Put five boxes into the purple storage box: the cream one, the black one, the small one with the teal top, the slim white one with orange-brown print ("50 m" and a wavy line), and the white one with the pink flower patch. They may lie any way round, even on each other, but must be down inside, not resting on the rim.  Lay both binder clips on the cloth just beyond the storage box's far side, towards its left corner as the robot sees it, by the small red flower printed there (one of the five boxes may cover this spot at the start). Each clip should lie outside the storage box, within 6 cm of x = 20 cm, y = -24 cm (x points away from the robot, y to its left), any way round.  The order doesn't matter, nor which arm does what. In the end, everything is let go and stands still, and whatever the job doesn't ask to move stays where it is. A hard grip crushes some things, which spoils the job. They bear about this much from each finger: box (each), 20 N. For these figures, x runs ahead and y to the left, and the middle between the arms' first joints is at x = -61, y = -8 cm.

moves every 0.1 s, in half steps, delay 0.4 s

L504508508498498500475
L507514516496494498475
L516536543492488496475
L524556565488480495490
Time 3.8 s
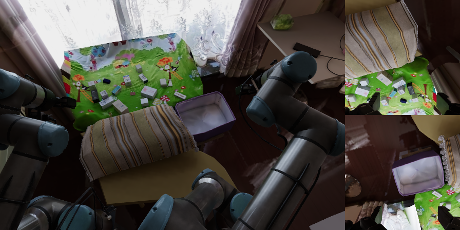C555 R576655382498587548400501495087 L394659371497589545400499497088

L537580596482472493487
L546600619478464491500
L553616635477458489500
L558626645475454489500
L560632650473452486500
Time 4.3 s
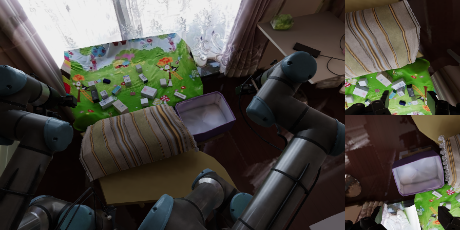C555 R576655382498587548400501495087 L396664377496591542400500491063

L560636650471450486500
L560640650469448486500
L558644647469446486500
L556648643467442484500
L556652639465440484500
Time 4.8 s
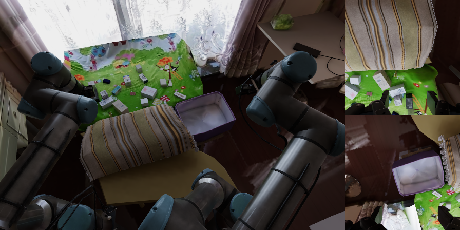C555 R576655382498587548400501495087 L404681397494596528405503468063

L553660633469444484500
L551664627471452486500
L546674617478466491500
L542680610486478495500
L533674588492488498500
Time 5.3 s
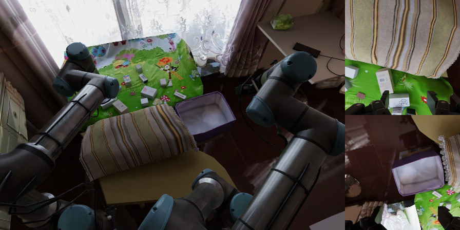C555 R576655382498587548400501495087 L413703419497599510419503442063

L526666570496494498500
L518636545
L512606529
L507570514
L504544506
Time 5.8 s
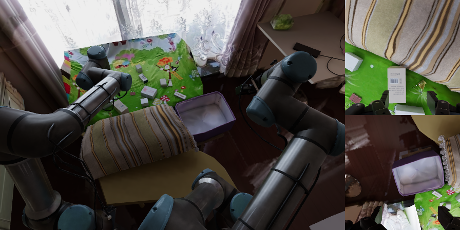C555 R576655382498587548400501495087 L419729435499600500428500431063

L502524502
L502512500
L500508500
L500504500
hold
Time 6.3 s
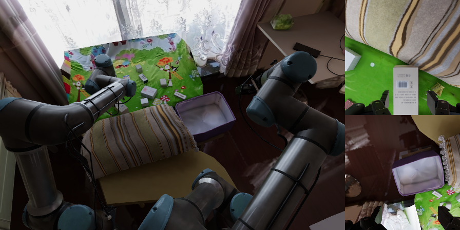C555 R576655382498587548400501495087 L421741439500600500428500430063

hold
hold
hold
hold
L500512502
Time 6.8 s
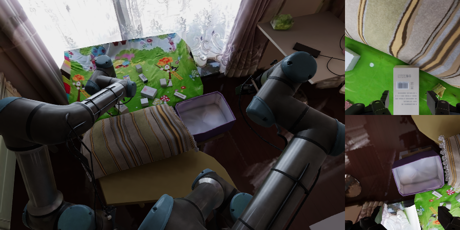C555 R576655382498587548400501495087 L421742439500600500428500430063

L500526504
L500552504
L500574504
L500574504
L498566502
L498550500
L498534500
L498522500500500502482
L498514500500500502482
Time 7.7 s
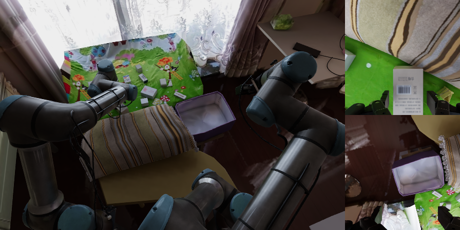C555 R576655382498587548400501495087 L421751439500600500428500430063

L498508500500500500482
L500504500
L500502500500500500494
hold
hold
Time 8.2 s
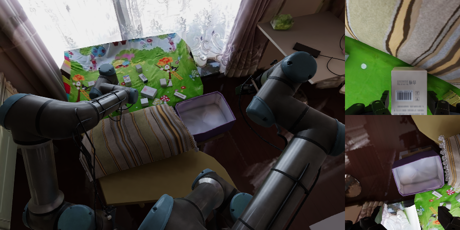C555 R576655382498587548400501495087 L420755439500600500428500430051

hold
L500486500
L500470500
L506434500
L512396503
L518394503
L522400503
L518428501
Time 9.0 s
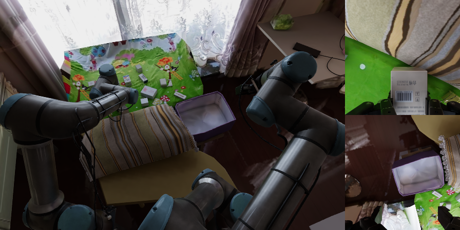C555 R576655382498587548400501495087 L420754439500600499428499430045

L514452501
L508472500
L506482502
L502488502
L502492502
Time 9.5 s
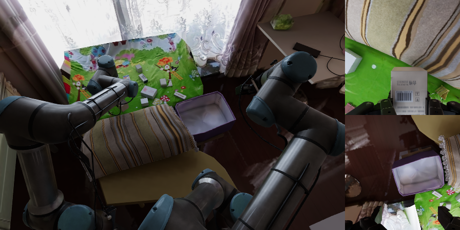C555 R576655382498587548400501495087 L423741439500600499428499430045

L500494502
hold
hold
hold
hold
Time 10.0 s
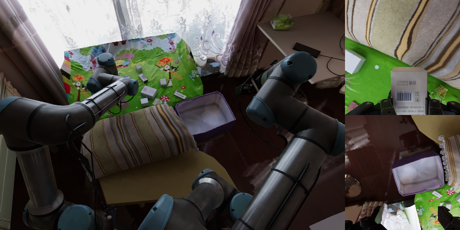C555 R576655382498587548400501495087 L424739439500600500428500430045

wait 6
L506492498
L514482499
L542458498500504500500
L570434500500508500500
L612418502502514500500
L646410502502520500500
L676418502502524500500
L694426501500524500500
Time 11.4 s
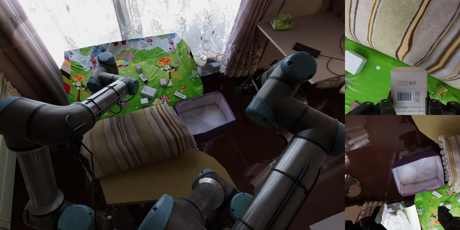C555 R576655382498587548400501495087 L426736439500600500428500431045

L706436501500524500500
L712442500500524500500
L714450500500524500500
L716452500500526500500
L718464500500526500500
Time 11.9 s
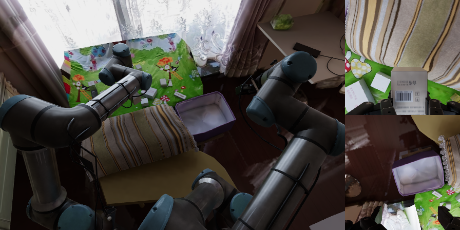C555 R576655382498587548400501495087 L450724440500600500421500439045

L718476498500528500500
L718502498500530500500
L714524498500530500500
L702560497500530500500
L690592498500528500500
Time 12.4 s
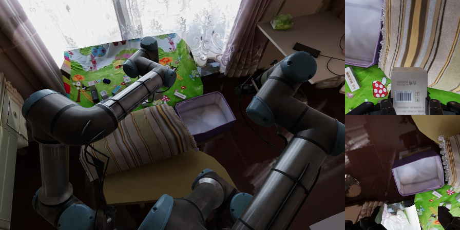C555 R576655382498587548400501495087 L482718440500600501413500450045

L664628499500522500500
L644654500500514500500
L614676498500508500500
L592692499
L568702498
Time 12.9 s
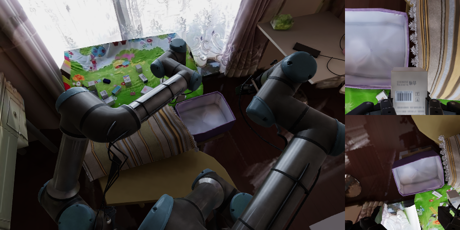C555 R576655382498587548400501495087 L512725440500600500407500464045

L550710497
L532698496
L520682497
L512646497
L506614496
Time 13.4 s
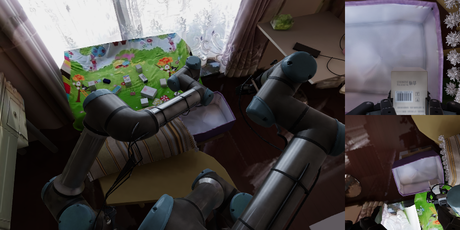C555 R576655382498587548400501495087 L527753441500600501406500467045

L504584496
L502562498
L502542498500500500516
L502528498500500500516
L502516498500500500516
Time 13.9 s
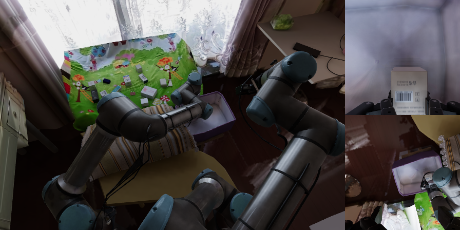C555 R576655382498587548400501495087 L529776441500600501406500467045

L502510498500500500516
L502506498500500500505
L502504498
hold
hold
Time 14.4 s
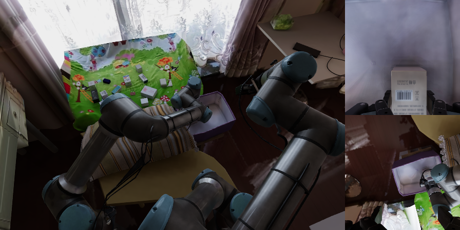C555 R576655382498587548400501495087 L530781441500600501406500467061

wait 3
L500484500
L500470500
L498428500
L500386502
L492340504
L484308505
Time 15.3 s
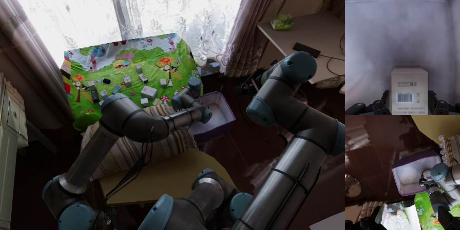C555 R576655382498587548400501495087 L530782440500600500406500467061

L457292510
L433286514
L395302520500500500492
L364320525500500500492
L330356529500502500492
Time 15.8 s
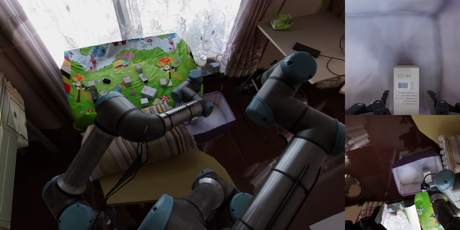C555 R576655382498587548400501495087 L529762440500600500406500467061

L306390531
L288426534
L278454536
L274474538
L272484537
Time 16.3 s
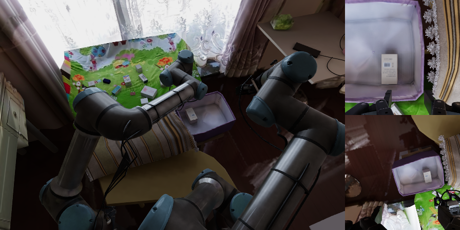C555 R576655382498587548400501495087 L510736444499600500405500467053

L270490537
L268494537
L268494537
L268496537
L268496537
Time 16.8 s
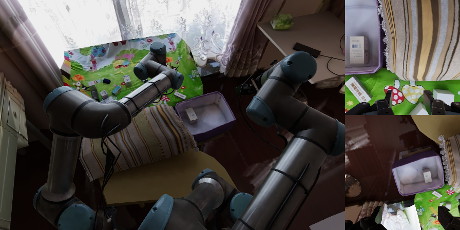C555 R576655382498587548400501495087 L477731450499600500405499468053

L268496537
L268496537
L268496537
L267498539
L268504537
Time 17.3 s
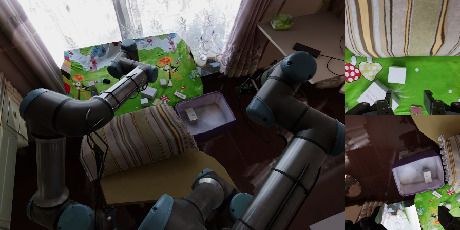C555 R576655382498587548400501495087 L442731455499600500405499468053

L268512537
L268518537
L288536534
L306550531
L357558522
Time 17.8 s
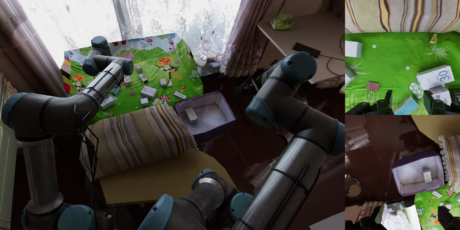C555 R576655382498587548400501495087 L408731461500600500405500468053

L401558515
L441544509
L468528506
L484516503
L490506503
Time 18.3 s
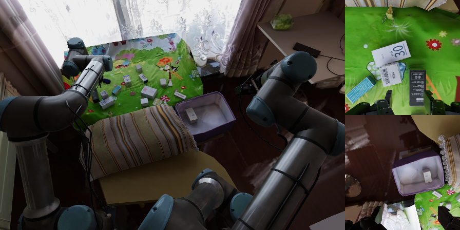C555 R576655382498587548400501495087 L380738466500600500405500468053

L494502502
L496500502
hold
hold
hold
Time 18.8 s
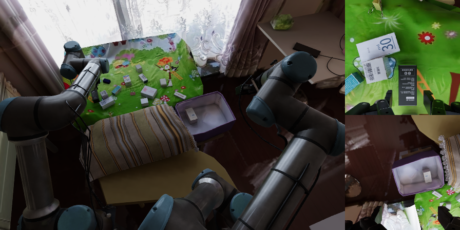C555 R576655382498587548400501495087 L376742466500600500405500468053

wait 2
L500508500
L500518502
L498544504
L496568506
L496580506
L498584504
L498572502
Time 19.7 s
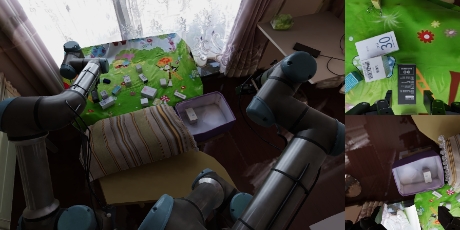C555 R576655382498587548400501495087 L375742467500600501405500468053

L500558500
L500542498
L500530498
L500522498500500500481
L500514498500500500481
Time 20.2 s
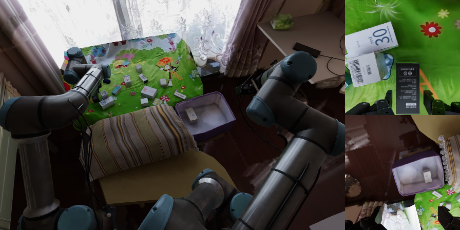C555 R576655382498587548400501495087 L375753468500600501405500468053

L500510498500500500481
L500506498
L500504498500500500493
L500504496
L500504498
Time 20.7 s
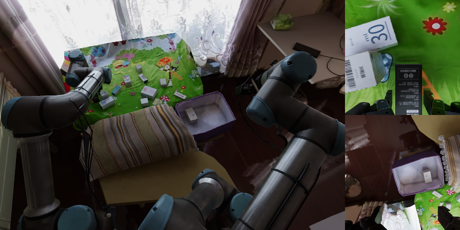C555 R576655382498587548400501495087 L375757468500600501405500468041

hold
L500486500
L500470500
L502434500
L504396500
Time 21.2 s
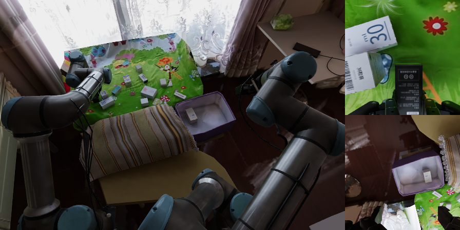C555 R576655382498587548400501495087 L375758468500600501405500468034

L506390502
L508398500
L508424500
L506450500
L504468502
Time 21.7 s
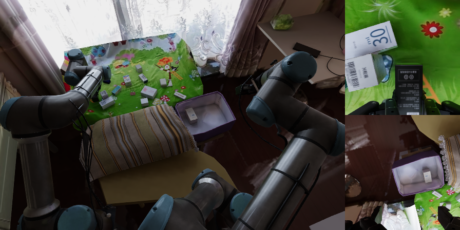C555 R576655382498587548400501495087 L375751467500600500405500468034

L504480502
L502486504
L502488504
L502490502
L502492502
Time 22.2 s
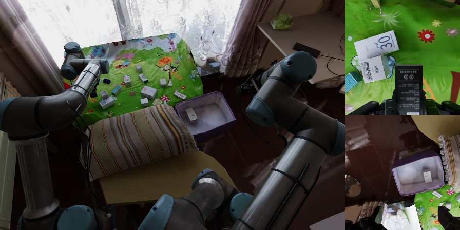C555 R576655382498587548400501495087 L376743467500600500405500468034

L502496500
hold
hold
hold
hold
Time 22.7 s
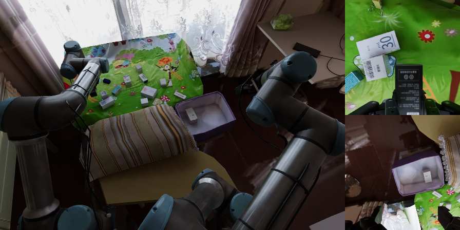C555 R576655382498587548400501495087 L376741467500600501405500468034

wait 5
L502488500
L504474500
L518436495
L531400492
L563368483
L590348475
L626352465
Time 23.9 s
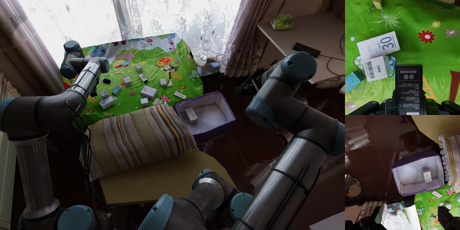C555 R576655382498587548400501495087 L376740467500600500405500468034

L653362456
L677390448
L694416441
L704442437
L710460435
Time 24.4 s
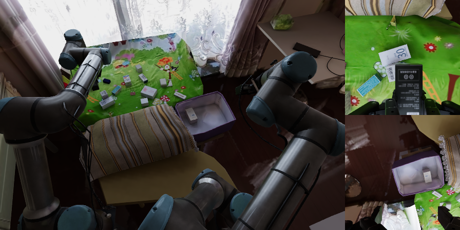C555 R576655382498587548400501495087 L389720464500600501405500468034

L714474434
L716482434
L716484434
L718486434
L718488434
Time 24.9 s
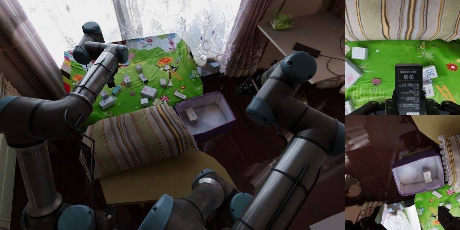C555 R576655382498587548400501495087 L419710455500600501405500468034

L718488434
L718494434
L718498434
L716508434
L716516434
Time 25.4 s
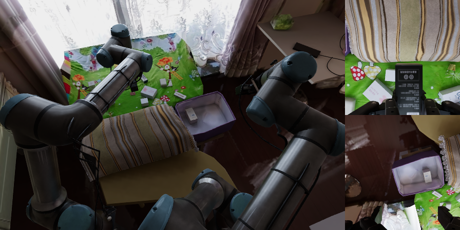C555 R576655382498587548400501495087 L452708445500600501405500468034

L714532436
L714546438
L708566439
L704582441
L691604442
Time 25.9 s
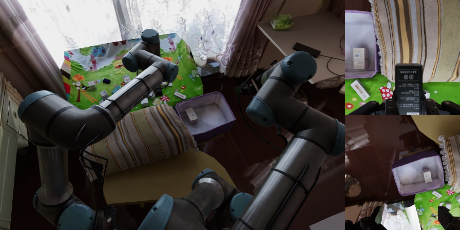C555 R576655382498587548400501495087 L484709436500600501405500468034

L681624446
L661646451
L645666456
L618684464
L598700469
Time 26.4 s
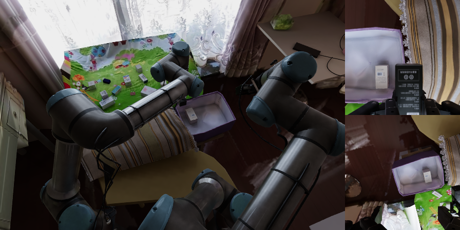C555 R576655382498587548400501495087 L515720427500600501405500468034

L573712476
L555720481
L535708488
L521696491
L510658495
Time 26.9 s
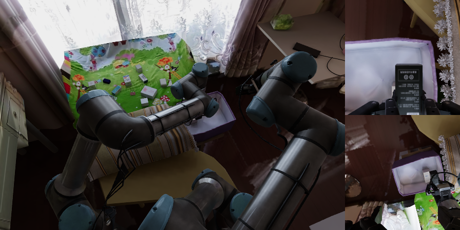C555 R576655382498587548400501495087 L534746421500600501405500468034

L504626496
L502594498
L500570498
L500548498498498500517
L500532498498498500517
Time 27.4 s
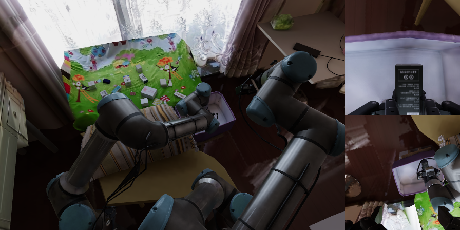C555 R576655382498587548400501495087 L538775420500600501405500468034

L500520498498498500517
L500512500500500500517
L500506502500500500505
hold
hold
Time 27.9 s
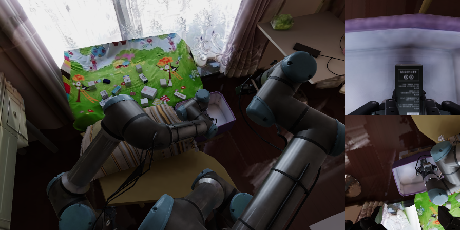C555 R576655382498587548400501495087 L539783420500600500405500467045

hold
hold
hold
hold
L498486498
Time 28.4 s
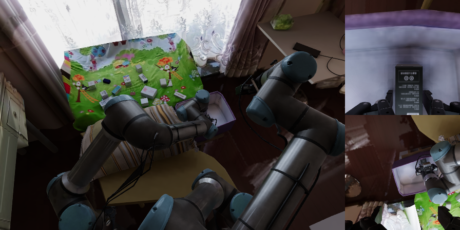C555 R576655382498587548400501495087 L539784420500600500405500467051

L498472498
L500432498
L500394500
L496350502
L492316504
L479294511
L465284516
L438288527500504500492
L416296537500510500492
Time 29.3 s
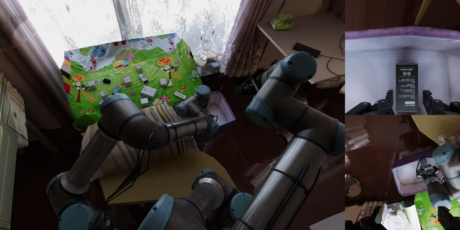C555 R576655382498587548400501495087 L538770420499600500405500468051

L381326552500522500492
L354354564500532498490
L330400575500538498500
L313438582500542498500
L303472585500542500500
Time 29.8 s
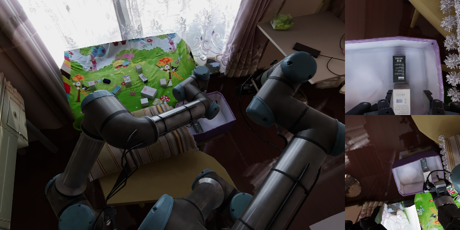C555 R576655382498587548400501495087 L530740424499600500405499470045

L297494587500542500500
L295508589500540500500
L295514591500540500500
L293516591500540500500
L293518591500540500500
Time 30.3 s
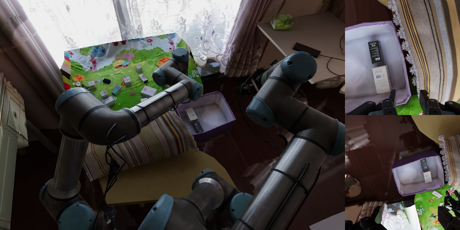C555 R576655382498587548400501495087 L503729436500600500400500490041

L293522591500538500500
L293522591500538500500
L293522591500538498500
L293522591500540498500
L293524591500540500500
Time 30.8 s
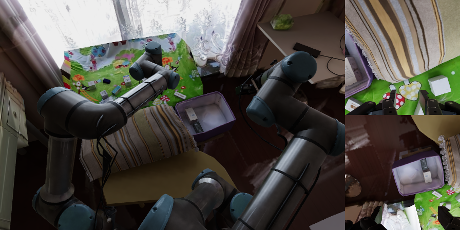C555 R576655382498587548400501495087 L472731450500600500401500511041

L295526591500542500500
L297534591500546500500
L297542589500550500500
L315558580500540500500
L334572571500528500500
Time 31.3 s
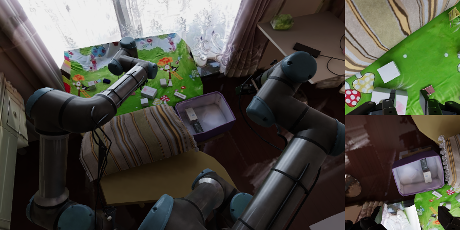C555 R576655382498587548400501495087 L441734464500600500405500531041

L379572551500516500500
L420570534500508500500
L455550522
L477534511
L490518505
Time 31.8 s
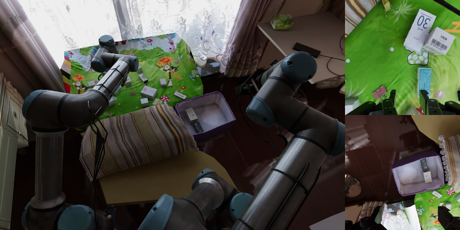C555 R576655382498587548400501495087 L413742477500600500413500550041

L494510504
L498504502
hold
hold
hold
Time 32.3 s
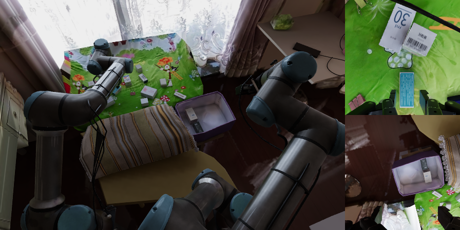C555 R576655382498587548400501495087 L408748479500600500414500551041

hold
L502510500
L502518500
L502536498500498500500
L502550498
L502550498
L502546498
L502536498
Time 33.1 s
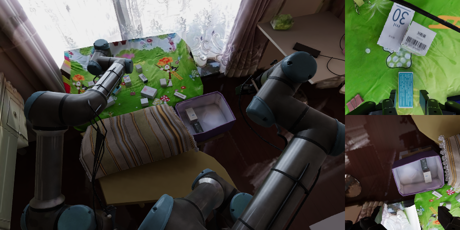C555 R576655382498587548400501495087 L408749479500600500414500551041

L502528498
L502520498500498500483
L502514498500500500483
L502510498500500500483
L502506498
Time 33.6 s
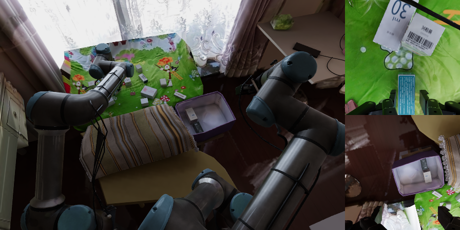C555 R576655382498587548400501495087 L408756479500600500414500551041

L502504498500500500495
L502502496
L502502498
hold
L502490500
